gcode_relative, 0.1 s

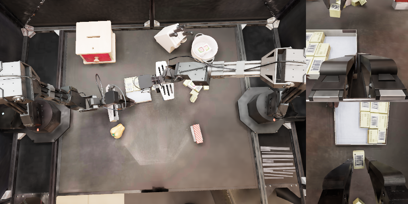R 110 -8 67, 6 36 -93, 97 18 13, 19. L 53 95 28, 10 -90 -42, -99 -11 1, 1. Camera -146 15 917, 22 -1 -98, -4 -100 0

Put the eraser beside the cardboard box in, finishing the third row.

T1 G91 G1 X2.3 Y4.9 Z-1.6 A0.1 B-0.4 C-0.6 S4.9
T2 G91 G1 X0.0 Y0.0 Z0.0 A0.0 B0.0 C0.0 S0.0
